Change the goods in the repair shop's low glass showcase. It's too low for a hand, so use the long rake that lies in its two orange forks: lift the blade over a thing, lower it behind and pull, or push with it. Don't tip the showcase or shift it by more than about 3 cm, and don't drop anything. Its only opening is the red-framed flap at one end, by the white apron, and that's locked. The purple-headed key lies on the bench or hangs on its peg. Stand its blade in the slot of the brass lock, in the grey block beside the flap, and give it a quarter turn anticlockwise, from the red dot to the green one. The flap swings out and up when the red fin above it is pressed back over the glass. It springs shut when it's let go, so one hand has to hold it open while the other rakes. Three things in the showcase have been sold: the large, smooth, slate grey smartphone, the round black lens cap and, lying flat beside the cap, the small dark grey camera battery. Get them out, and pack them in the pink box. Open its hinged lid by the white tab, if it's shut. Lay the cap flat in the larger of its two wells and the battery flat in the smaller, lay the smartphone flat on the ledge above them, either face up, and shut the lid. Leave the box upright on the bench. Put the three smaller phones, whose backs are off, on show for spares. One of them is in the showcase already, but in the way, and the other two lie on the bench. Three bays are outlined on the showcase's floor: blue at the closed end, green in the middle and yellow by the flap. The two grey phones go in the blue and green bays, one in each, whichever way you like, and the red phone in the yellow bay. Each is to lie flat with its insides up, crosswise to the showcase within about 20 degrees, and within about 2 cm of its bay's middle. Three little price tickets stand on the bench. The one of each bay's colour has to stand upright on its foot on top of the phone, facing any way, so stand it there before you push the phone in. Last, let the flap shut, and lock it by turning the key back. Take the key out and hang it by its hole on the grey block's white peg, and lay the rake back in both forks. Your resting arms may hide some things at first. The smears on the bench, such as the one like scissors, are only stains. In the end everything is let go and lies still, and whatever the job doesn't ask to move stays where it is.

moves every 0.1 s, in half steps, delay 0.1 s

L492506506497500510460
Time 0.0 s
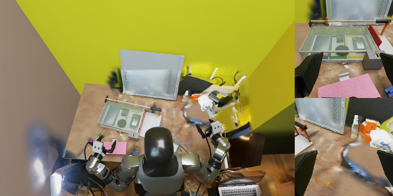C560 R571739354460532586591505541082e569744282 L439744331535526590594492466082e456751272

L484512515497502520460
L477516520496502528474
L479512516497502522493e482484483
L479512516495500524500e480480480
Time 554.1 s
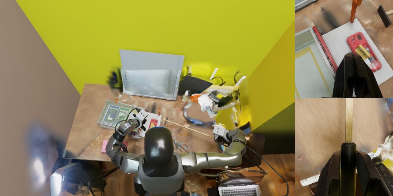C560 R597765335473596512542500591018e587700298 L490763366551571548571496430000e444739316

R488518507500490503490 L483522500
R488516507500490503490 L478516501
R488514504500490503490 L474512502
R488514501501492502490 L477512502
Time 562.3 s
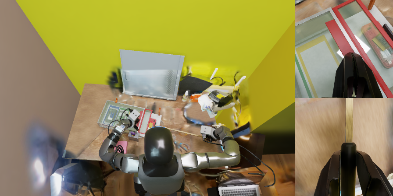C560 R583773340473596508529501596018e588704300 L478770369551571549571497430000e437735310

R480508503 L498506497
R477510502 L498506497
R471510504 L498506497
R469510506498498497490 L498506497
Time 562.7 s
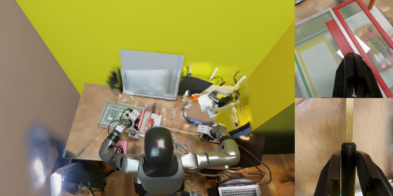C560 R579773341474596507529501596018e588704301 L478770369551571549571497430000e437735310

R468510507 L498506497
R468510507499496498490 L498506497
R468510507 L498506497
R468508507 L498506497
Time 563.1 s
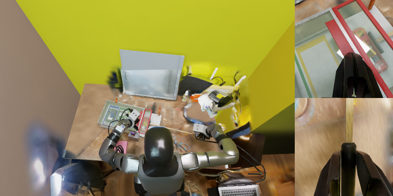C560 R574774343475597507528501596018e587706302 L478770369551571549571497430000e437735310

R466508508498496497490 L498506497
R465508506 L498506497
R464508505 L498506497
R464508495499502498490 L498506497
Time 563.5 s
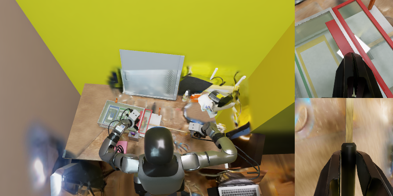C560 R567775345475597506527501596018e587709304 L478770369551571549571497430000e437735310

R460508490499504498490 L498506497
R458506487499506498490 L498506497
R455506487498506501490 L498506497
R454506485498508501490 L498506497
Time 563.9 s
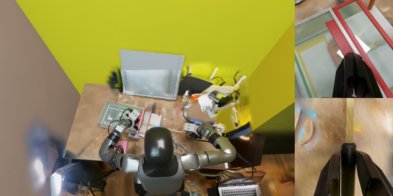C560 R561775344477597506530501595018e587711305 L478770369551571549571497430000e437735310

R452504486500508500490 L498506497
R454502489499506498490 L498506497
R460502490500506497490 L498506497
R471504492 L498506497
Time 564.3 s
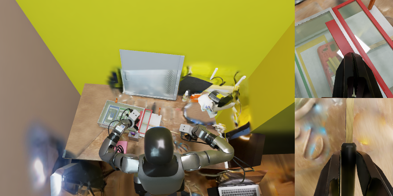C560 R554776342478597507535501594018e586714307 L478770369551571549571497430000e437735310

R476504495 L498506497
R480502503499498498490 L498506497
R481502504 L498506497
R481504502 L498506497
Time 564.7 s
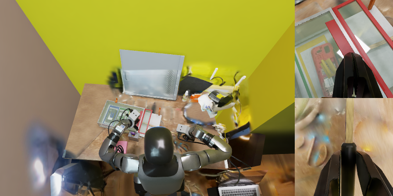C560 R550776342479597507537501593018e585717309 L478770369551571549571497430000e437735310

R481504502499498498490 L498506497
R484502502 L498506497
R487502502 L498506497
R487504502500498497490e490520510 L498506497
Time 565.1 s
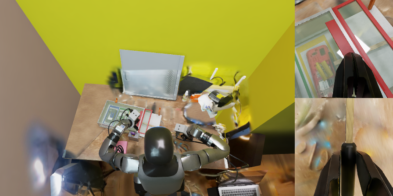C560 R548776343479598506537502593018e583719311 L478770369551571549571497430000e437735310

R487504502e492518509 L498506497
R491500502 L498506497
R495498504 L498506497
R495498504 L498506497
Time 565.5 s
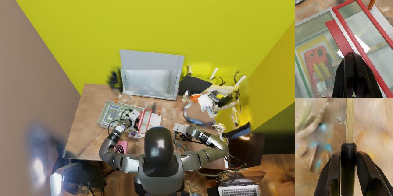C560 R547777343480598505537502593018e582721312 L478770369551571549571497430000e437735310

R495500504 L498506497
R496500501 L498506497
R496500501 L498506497
R496500501 L498506497
R496500501 L498506497
R496500501 L498506497
R496500501 L498506497
R496500501 L498506497
R496500501 L498506497
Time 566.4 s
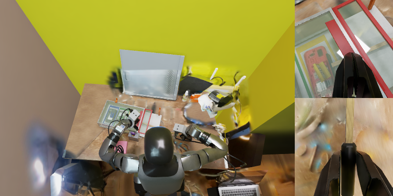C560 R547777343481598506536502593018e582721312 L478770369551571549571497430000e437735310

L498506497
L498506497
L498506497
L498506497
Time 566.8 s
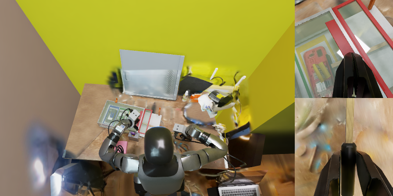C560 R546777343481598506536501593018e582721312 L478770369551571549571497430000e437735310

R509500508500496500490 L498506497
R518498517500492500490 L498506497
R525498524500490500490 L498506497
R525498524500492500490 L498506497
R527498522500492500490 L498506497
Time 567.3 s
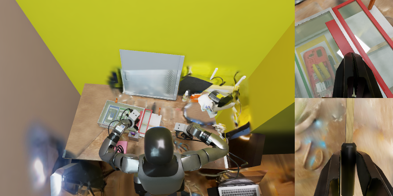C560 R548777345480598505532502595018e583719312 L478770369551571549571497430000e437735310

R528496524500492497490 L498506497
R532496526500492497490 L498506497
R528496524502492499490 L498506497
R535496514 L498506497
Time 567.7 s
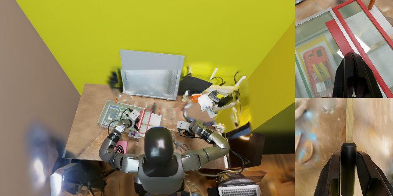C560 R553777349480598503527503596018e583717313 L478770369551571549571497430000e437735310

R535494506 L498506497
R537494500500500497490 L498506497
R531494502 L498506497
R533494500 L498506497
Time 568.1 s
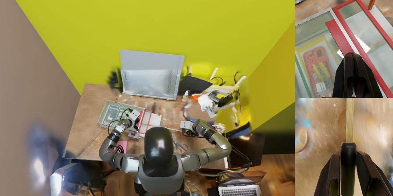C560 R558776349480598502524503597018e584714311 L478770369551571549571497430000e437735310

R536494498 L498506497
R539492496502504496490 L498506497
R530492497 L498506497
R531494494 L498506497
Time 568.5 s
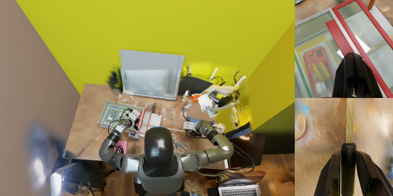C560 R563776347482598502524502597018e585712309 L478770369551571549571497430000e437735310

R534494495 L498506497
R538492494 L498506497
R532492496 L498506497
R531492494502504499490 L498506497
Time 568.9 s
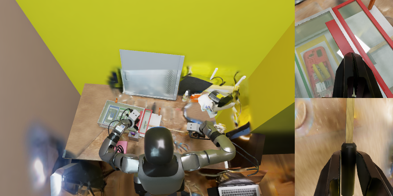C560 R568776345482598502524503597018e586710306 L478770369551571549571497430000e437735310

R532492496 L498506497
R535492496502506499490 L498506497
R533492498502506499490 L498506497
R532492496 L498506497
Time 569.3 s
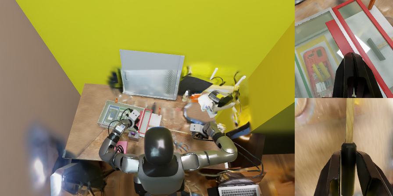C560 R573775343483599502525503597018e587707304 L478770369551571549571497430000e437735310

R535492496 L498506497
R538492494 L498506497
R538492494504506502490 L498506497
R538490494504506502490 L498506497
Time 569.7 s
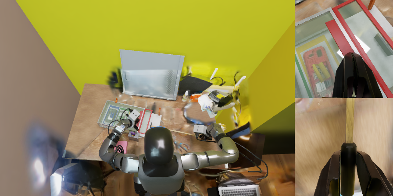C560 R578775341483599501526503597018e587705303 L478770369551571549571497430000e437735310

R530490500504504502490 L498506497
R528478501505504504490 L505492494
R530468500505506506490 L514480492
R527462500506508511490 L523476490
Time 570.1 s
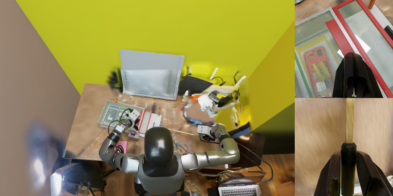C560 R582773340481598503527502596018e587703302 L478770369550572549572498430000e438735311

R522460506507506512490 L534476492
R518466507506506511490 L532478496
R513468510506504511490 L530478497
R510470510507504512490 L532476499
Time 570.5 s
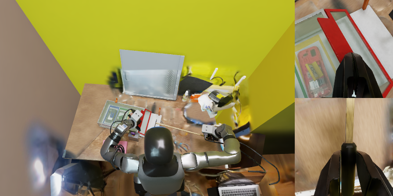C560 R585768339474596505528503596018e587700301 L482768367549573547572497431000e439736312

R511470512508504511490 L533474498
R510466513508506514490 L540468497
R508460517508506517490 L548460494
R508470514507506512490 L532460489506500495514
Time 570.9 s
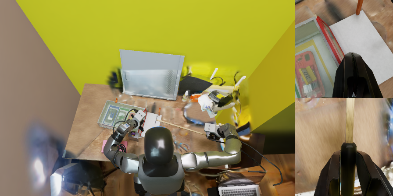C560 R585764340466594507528503596018e587699300 L487765365549573547572497431000e442738314

R508482511506504505490 L504464485509498496512
R506490508 L489466486512494493509
R506492505 L494468489511496492500
R506492505 L497466490511496492500e474484482
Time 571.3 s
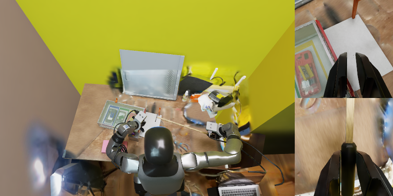C560 R585762341462592509528502596018e587699300 L488761362548572550574498433012e444740314

R509492506 L496466488511496492500e467478480
R509492506 L500466483510496490500
R509492506 L509470486508500487500
R509492506 L498472487512496489512
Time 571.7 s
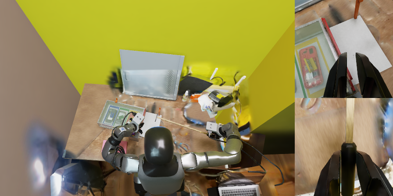C560 R585762341462592509528503596018e587699300 L485758360547569555576499435012e439738310

R509492506 L491476484512494489512e474490459
R509492506 L490474483514492489507e475488454
R509492506 L491472484516494488500
R509494506 L494472485516494485500
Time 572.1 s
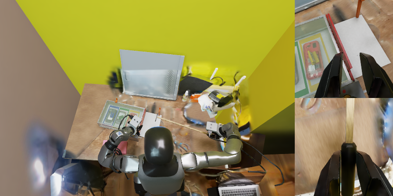C560 R585762341462592509529502596018e587699300 L482757356546566559579499439024e436737303

R505496504 L489470488517492490500
R505498504 L486474488518492491512
R502498503 L485480486518492491512
R502498503 L483484488518492491507
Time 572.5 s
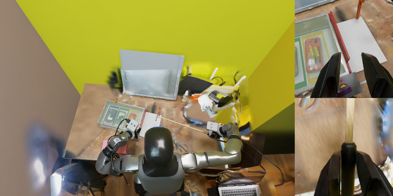C560 R585761341462592510530502596018e587699300 L479756351546561565582498443032e434738293

R492496509 L489480496517492492500
R480494513 L493480498514496495500
R472494516 L496484498511498494500e497490472
R472494516501500502490 L496488495511496494500e497486470
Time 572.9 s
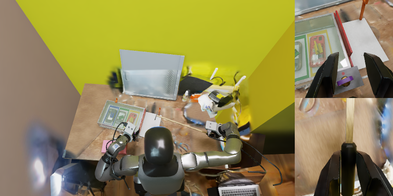C560 R583761342462592510530502595018e587699301 L476756349545556570585499447036e435738285

R472494516 L498488497511496494500
R472494516 L498486497511498494500
R469496516 L498488497511498494500
R478496511 L499488498509498496500
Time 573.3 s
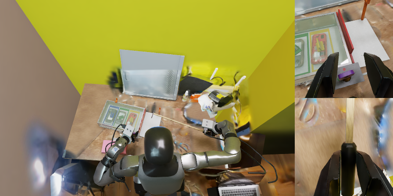C560 R578760345461591510530502595018e587698301 L474756347544553572586499449036e435736280

R480496513 L500490497509498496512
R475496514501500502490 L499494496508498494512e498484477
R470496517 L497496492508498494507e498482471
R469496516 L498496494508498494500
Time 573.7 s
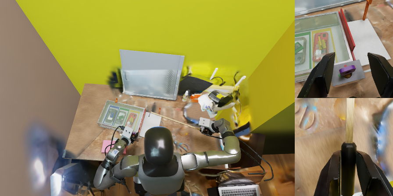C560 R574760347460591510530502595018e587699302 L473756346543551574587499451047e436735275

R470496517501500502490 L498494497509498496500
R470494517 L496496495509498496500
R470494517 L495498494508498494500
R477496512 L499496496506498495500
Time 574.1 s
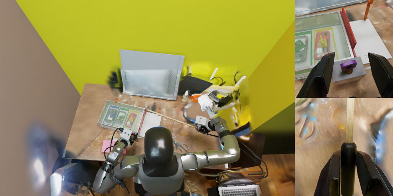C560 R569759349459591510530503595018e587700303 L472757345542549577588499453048e436734271

R477496512 L499496496506498495500e499484486
R476496515503500500490 L500498493506498495500e498480484
R469494518e500522507 L497500492506498495500
R469494518e500524510 L496496495509496496500
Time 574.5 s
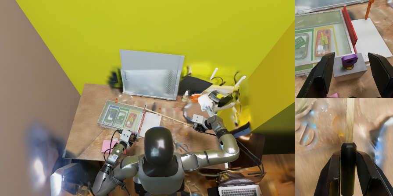C560 R564759351459590510531503595018e587702304 L470758343541547578589499454048e437732267

R469492518503500500490 L497496492508498494500
R472490519 L498498491508498494500
R470492517503500500490 L498498491508498494500
R478494511 L501496494506498495500e502486489
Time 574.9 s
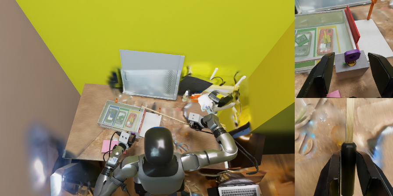C560 R559758354458590511531503595018e586706306 L469759342540544580590498456048e439731264

R478496511 L503494498e493484498
R474494515503498500490 L506492501
R468494517 L506494501504500495500
R469496516 L506494498
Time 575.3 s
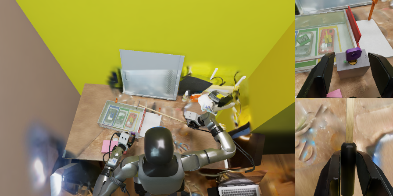C560 R554757356457590511531503595018e586708309 L468759342539543581590500457048e438729263

R470496517503500500490 L506494498
R470494517 L506494498
R470494517 L506494498e492486503
R477494512 L506494498e490484503
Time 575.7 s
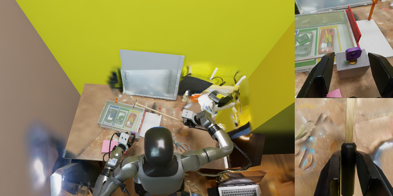C560 R549757358456589511531503595018e584710312 L468759342539543581590499457048e438729263

R477496512503498500490 L507494500
R474494515 L506492501502498493500
R466492518 L506494501
R469492518 L507492500
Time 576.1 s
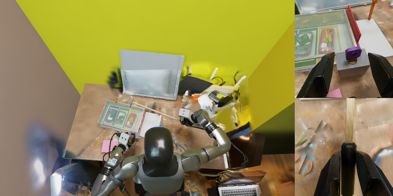C560 R545756360455589511530503595018e583711316 L468759341539543581590500457048e437727264

R470494517503500500490 L507492500
R469494518 L507492500e491486504
R469494518 L507492500e489484506
R478492517 L507492500
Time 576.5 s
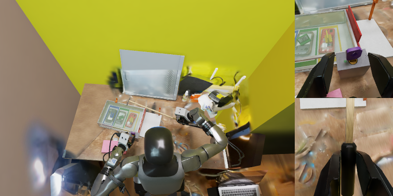C560 R539756362455588511530504595018e580713320 L468759342539543581590500457048e436727264

R480494517504500499490 L504494499
R476492521 L506494498
R470492523505498504490 L504494499
R470492523 L504494499
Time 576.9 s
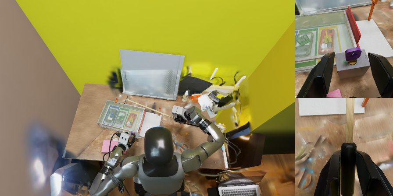C560 R535755364454588511530504595018e578714323 L468759342539543582590500457048e435725265

R468492521 L504494499
R468490524 L504494499e492486506
R470492523 L504494499e490484507
R479492518 L506494498
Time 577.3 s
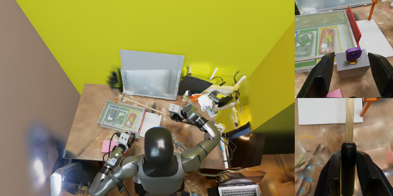C560 R530755367453588511529504595018e574715327 L468759342539543581590500456048e435725265

R479492518506500501490 L506494501
R474490522507498502490 L504494499
R466490525507496502490 L504494499
R468488527506496501490 L504494499
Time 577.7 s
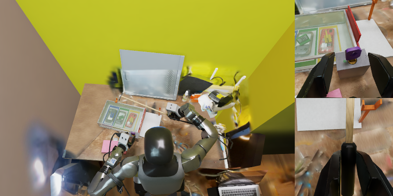C560 R526755370452587511530504595018e571716329 L468759341539543581590500457048e434723266

R468490527 L506492501
R466490525504498502490 L506492501e492488506
R468490524505498504490 L506492501e492486509
R476490518506498501490 L506494498
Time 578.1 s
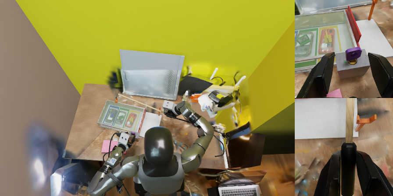C560 R522755373452587511529504596018e567716333 L468759342539543581590500457048e434723266

R474488519506496501490 L504494499
R471488522506496501490 L504494499
R466488525507496502490 L504494499
R466488525507496502490 L504494499
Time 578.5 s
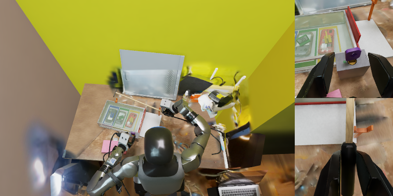C560 R518755376451586511529504596018e563716335 L468759342539543582590500457048e433722267

R465488524507496502490 L504494499
R465488524506496501490 L504494499e493488508
R467488522506496501490 L504494499e493486508
R474488519506496501490 L504494499
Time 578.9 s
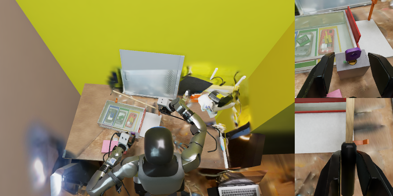C560 R513755379449585512528504596018e558716337 L468759342539543581590500456048e433721267

R478488517506496501490 L503494500
R475486516506496501490 L504496499
R472484516506496501490 L504496499
R475486516506496501490 L504494499
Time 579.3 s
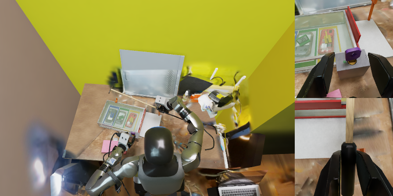C560 R510755381449585512528504596018e555716339 L468759342539543581590500457048e432720268

R475486514506496501490 L504494499
R477488512506496501490 L504494499e493488508
R478486511506494501490 L504494499e493486508
R478486511506494501490 L504494499
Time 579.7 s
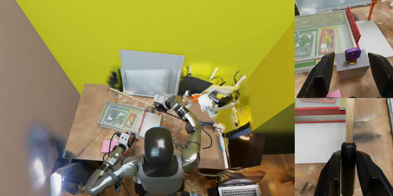C560 R507755383448585512528504596018e552715340 L468759342539543582590500456048e432720269

R480486510506496501490 L503494500
R482486509506496501490 L503494500
R482486509506496501490 L503494500
R480484510507494500490 L503494500
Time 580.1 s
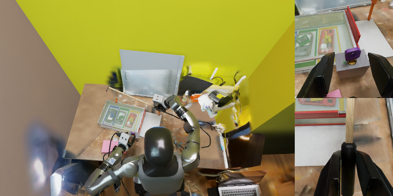C560 R506755384447584511528504596018e550715340 L468759342539543581590500456048e431719269

R480486510506494498490 L503494500
R480486510506494498490 L503494500
R482486509504496499490 L503494500e496488508
R482486509506496501490 L503494500e494486509
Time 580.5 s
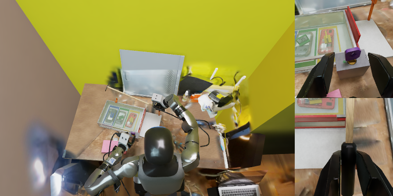C560 R504755385447584512527504596018e547714341 L468759342539542582590500456048e431718270

R480486507506494501490 L503496498
R480486507506494501490
R480484507506494498490
R485486506506496498490 L503496500
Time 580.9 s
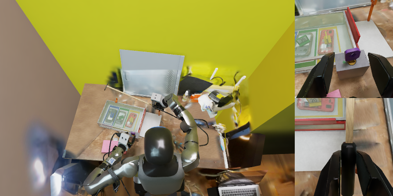C560 R503755386446583512527504596018e545714341 L469759341540542582590500456048e430717271

R488486504506496498490 L503496500
R490488503506496498490
R488486501504494499490
R488486501504494499490
R490488503504496499490
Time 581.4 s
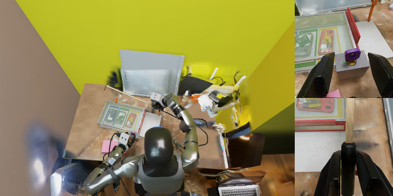C560 R502754386446584512527504596018e545714341 L468759342539542582590499457048e430717271

R488486501506494498490
R487486502506494498490
R487486502506494498490
R487486502506494498490
R488486501506494498490
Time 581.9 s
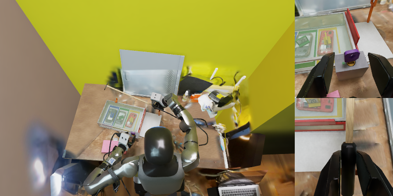C560 R503755387446584512527504596018e544713341 L469758342540541582590499457048e430717271

R488486501506496498490
R490490500
R493492500
R494492502
